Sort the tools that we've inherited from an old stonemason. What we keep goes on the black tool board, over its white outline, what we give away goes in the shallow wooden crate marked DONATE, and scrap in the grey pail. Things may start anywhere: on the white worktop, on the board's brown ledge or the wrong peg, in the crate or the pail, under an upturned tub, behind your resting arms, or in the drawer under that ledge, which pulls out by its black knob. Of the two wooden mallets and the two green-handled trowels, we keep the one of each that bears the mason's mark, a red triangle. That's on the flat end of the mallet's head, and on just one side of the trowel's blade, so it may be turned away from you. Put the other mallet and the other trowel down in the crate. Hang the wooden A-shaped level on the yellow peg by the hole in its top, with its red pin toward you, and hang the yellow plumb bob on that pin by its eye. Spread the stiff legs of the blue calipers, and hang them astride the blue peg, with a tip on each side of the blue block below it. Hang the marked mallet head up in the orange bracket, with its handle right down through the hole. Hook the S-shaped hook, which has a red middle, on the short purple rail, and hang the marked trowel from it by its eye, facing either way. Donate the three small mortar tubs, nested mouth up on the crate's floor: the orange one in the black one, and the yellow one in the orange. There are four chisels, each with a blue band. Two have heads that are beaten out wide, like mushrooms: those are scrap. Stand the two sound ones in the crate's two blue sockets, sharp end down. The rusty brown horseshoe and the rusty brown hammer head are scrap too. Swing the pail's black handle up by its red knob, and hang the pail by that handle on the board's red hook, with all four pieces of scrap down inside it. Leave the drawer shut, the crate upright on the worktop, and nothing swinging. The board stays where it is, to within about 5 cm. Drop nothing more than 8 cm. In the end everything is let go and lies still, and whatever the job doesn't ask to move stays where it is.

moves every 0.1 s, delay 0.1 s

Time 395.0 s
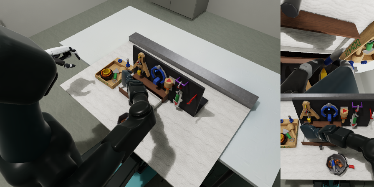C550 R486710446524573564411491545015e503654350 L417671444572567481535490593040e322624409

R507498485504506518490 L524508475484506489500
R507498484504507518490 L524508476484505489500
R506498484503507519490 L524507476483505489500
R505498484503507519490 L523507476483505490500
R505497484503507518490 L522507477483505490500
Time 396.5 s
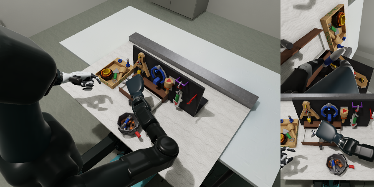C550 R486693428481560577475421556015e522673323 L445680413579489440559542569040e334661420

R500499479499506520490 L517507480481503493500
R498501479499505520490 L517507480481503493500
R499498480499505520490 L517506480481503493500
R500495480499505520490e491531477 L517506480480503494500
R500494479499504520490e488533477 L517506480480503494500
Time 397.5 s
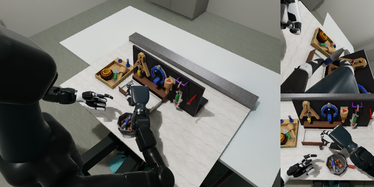C550 R486681411456538581535424555015e517695304 L460684396567439458574561530040e350690414

R498491473500498521490 L517502482480503495500
R493492472500495521490 L517500482481502494500
R496488472502495519490 L516498484482501494500e519532473
R498488472503495518490e483520479 L516497485482502494500e519532471
R498488470503495517490e482520478 L517489489487501495500
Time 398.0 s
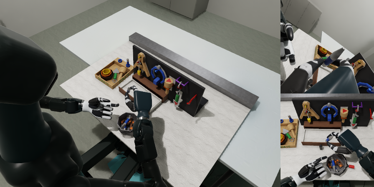C550 R485673399441519579555437556015e512704295 L468685388560423478579560508040e359703406

R498488470504495519490 L519481492492500497500
R495491474504494515490 L518477494497500498500
R497494480503496511490 L515475494
R498495485502497508490 L512479496
R498496488502498506490 L510483497
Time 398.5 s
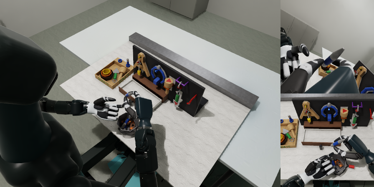C550 R485667387433498574564449557015e507710287 L475678385558420486581559502040e368708402

R499497490502498505490 L508487497
R499497491501498505490 L504492498
R499497492501498504490 L502495498
R499497492502499503490 L501497499
R499498492502499503490 L501498499
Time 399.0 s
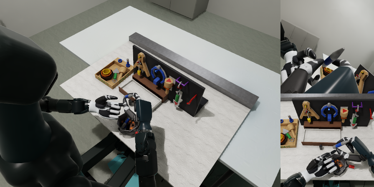C550 R485664383431490571566452558015e505711285 L477675385558419486582558502040e372708404

R499498492502498504490 L501498499
R499498494501499503490 L501498499
R500500497
hold
hold
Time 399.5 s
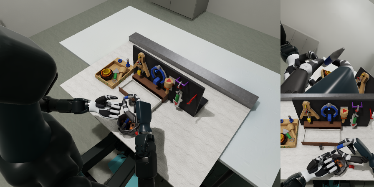C550 R484663381430486570567453558015e504712283 L478674384557419485582558502040e372708403

hold
L503496499498498499500
L505492499496496499500
L506489497496495497500
L507487497496494496500
L507488496496494497500e517515478
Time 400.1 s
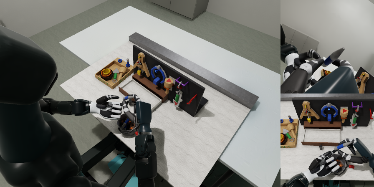C550 R484663381430486570567454558015e504712283 L480672384557418491582557504040e376710401

L507489495496495497500e517515476
L505491497496496497500
L504495498497497498500
L502496499498498499500
L501497500498498499500
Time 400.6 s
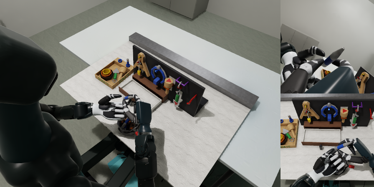C550 R484663381430486570567454558015e504712283 L483667382554416499584554506040e383715393

Le503505490
Le501505491
L499501501500499500461
L499502501500499500461
L500502500500500501490
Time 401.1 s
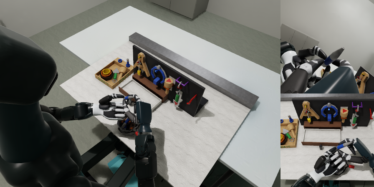C550 R485663381430486570567454558015e504712283 L483666382553415501585553507013e384716391

L500502501500500501491
L500502501500499500491
L500502500500500500491
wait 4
R500499500500500500519
R500500500500500500519
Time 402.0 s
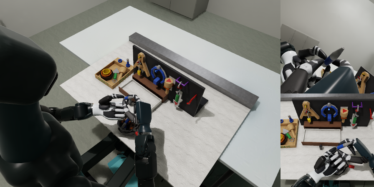C550 R484664381430486570567454558015e504712283 L483666382553415501585553507013e384716391

R500500500500500500515
R499501500500500500505
hold
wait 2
R506507498
R512514496
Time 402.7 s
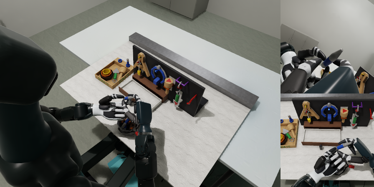C550 R485663380430486570567453558023e504712282 L483666382553415502584553507013e384716390

R517520496
R516520496
R512517496
R507511497
R506509498
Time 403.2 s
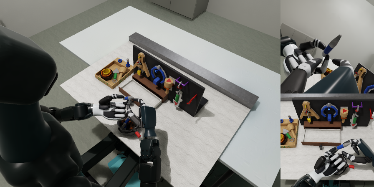C550 R490669379430485570567453557023e503712278 L483666382553415502584553507013e384716390

R506508498
R507509498
R506509498
R506509497
R506509497
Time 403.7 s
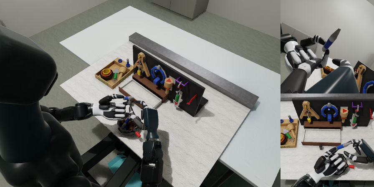C550 R492671378430485570567453557023e503712277 L483666382553415502584553507013e384716390

R505507498
R502505499
R500502500
R500502500
R500502500
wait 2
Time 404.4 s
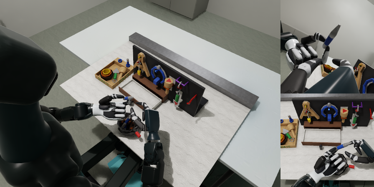C550 R494673378430486570568453557023e503712275 L483666382553415502584553507013e384716391

hold
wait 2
R511499489497501498500 L499501507505497500490
R523498479496502496500 L498502514510495500490
R530498474495503494500 L498504519512494500490
R530500473494503494500 L499504521512494500490
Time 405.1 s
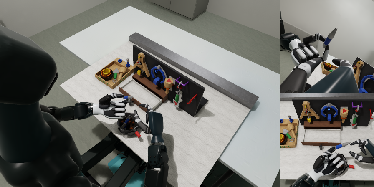C550 R499672373431489571567454558023e506709271 L482667385553415497584552514013e382715392

R530500473493504494500 L499504520513494501490
R530500473493504494500 L498503520513494501490
R529499473492504495500 L498503520513495501490
R530499472491505495500e507479472 L498503520513495501490
R530500473491505495500e505480473 L498503521513495501490
